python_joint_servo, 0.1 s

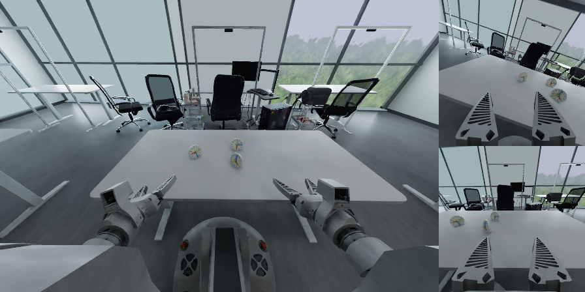R joints -143 5 9 -166 4 -25 7, 213 -262 161, 93 0 -38, 0 -100 0, 119. L joints 142 -19 -9 -167 -17 31 -10, 207 268 155, 92 3 -39, 16 -94 31, 119. Base. Camera -115 25 576, 81 0 -59, 0 -100 0
right.servo_j([-2.493, 0.086, 0.154, -2.893, 0.078, -0.435, 0.127])
right.gripper.move(0.119)
left.servo_j([2.473, -0.323, -0.159, -2.912, -0.294, 0.544, -0.176])
left.gripper.move(0.119)
base.move(0.000, 0.000, 0.000)

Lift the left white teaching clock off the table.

base.move(0.010, -0.003, 0.000)
